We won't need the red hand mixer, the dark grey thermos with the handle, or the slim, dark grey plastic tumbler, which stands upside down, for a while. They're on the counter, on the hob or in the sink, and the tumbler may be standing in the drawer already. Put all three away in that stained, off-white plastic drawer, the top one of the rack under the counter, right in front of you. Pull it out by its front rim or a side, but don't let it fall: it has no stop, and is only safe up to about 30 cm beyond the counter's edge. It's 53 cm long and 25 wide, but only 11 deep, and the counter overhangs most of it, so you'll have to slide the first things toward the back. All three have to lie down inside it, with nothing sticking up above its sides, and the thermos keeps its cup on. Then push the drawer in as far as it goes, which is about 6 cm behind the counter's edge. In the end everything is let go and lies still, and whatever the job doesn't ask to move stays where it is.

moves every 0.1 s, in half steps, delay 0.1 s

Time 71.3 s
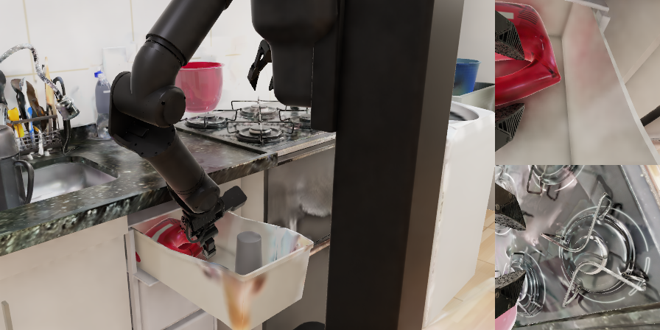C518 R511566645476588540409494459052e611500636 L466657555487568572561563451056e459540464

L494500501
hold
hold
hold
hold
L501502498498490499500
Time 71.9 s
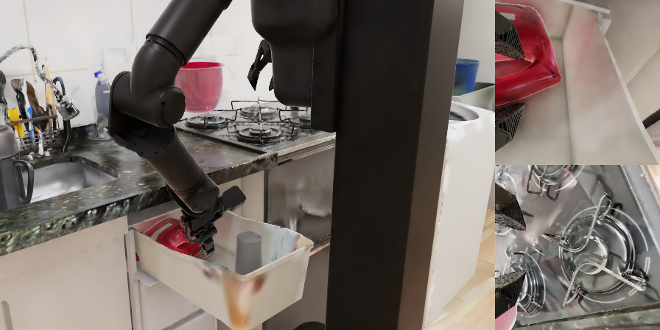C518 R511566645476588540409494459052e611500636 L465657556486568572561563452056e460541464

L500502497500478500500
L504502498501468498500
L513504497500462497500
L516504500500470497500
L519504502501478496500
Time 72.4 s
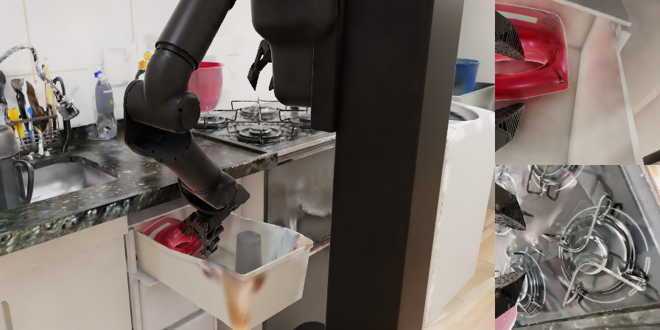C518 R511566645476588540409494459052e611500636 L462657555467568566570564469056e466543464

L516504500501490496460
L518502500501498496460
L514502499500500497460
L513502497500500497460
L513504497500500497460
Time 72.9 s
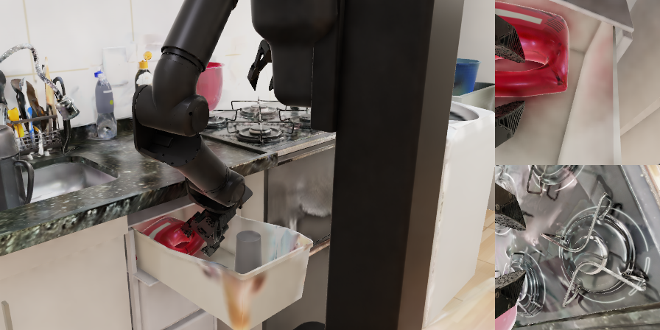C518 R511566645476588540409494459052e611500636 L463658555464568565572564473049e469545465

L514504499
L511504499
L511504499
L511504499
L513502497498508499490
L513502497498514499490
L515504497500520497490
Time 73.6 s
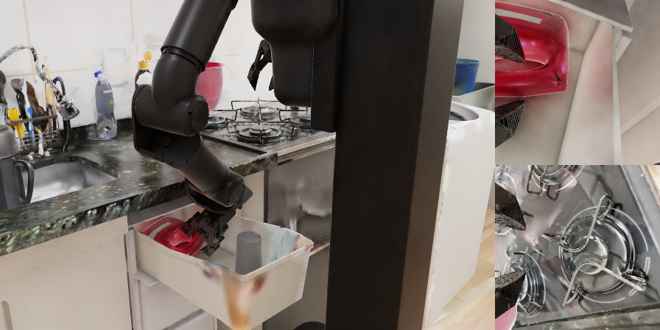C518 R511566645476588540409494459052e611500636 L463657555467567566571564470049e467544465

L517504496500522497490
L515504494497522497490
L515504494496522499490
L515504494498524499490
L516504493498524499490
